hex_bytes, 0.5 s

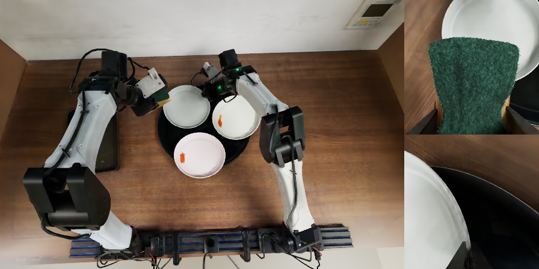R 7 762 470, -58 80 19, 71 37 60, 4. L -168 631 366, 31 87 39, 59 15 -80, 50. Camera 794, 0 93 36, 100 0 0

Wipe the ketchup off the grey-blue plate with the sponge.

8377EE4FE7D37F983EFFF800801805800800800941
